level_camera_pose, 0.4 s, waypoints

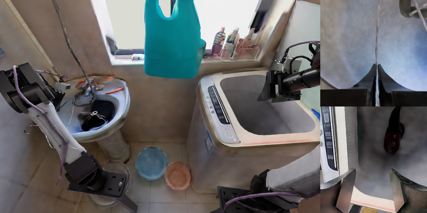R 420 387 396, -15 80 58, 99 17 1, 59. L -616 557 526, -18 91 36, 94 27 -21, 2. Camera 1034, -3 73 69, 100 3 0
R605597349485580558599517501059 L346639382482591536594527479002

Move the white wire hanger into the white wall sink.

R604591349486577562598517501060 L346634389480588543593531479000
